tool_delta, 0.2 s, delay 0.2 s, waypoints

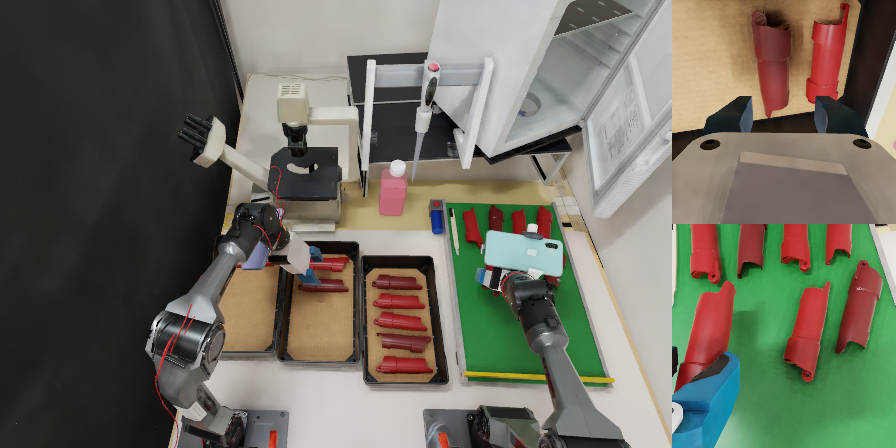R 361 893 434, 19 79 58, 97 -6 -24, 35. L -65 901 465, 28 95 15, 7 -18 98, 45. Camera 1007, -2 83 56, 100 2 0

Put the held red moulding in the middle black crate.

R492464475510505479494 L467485480496496515499
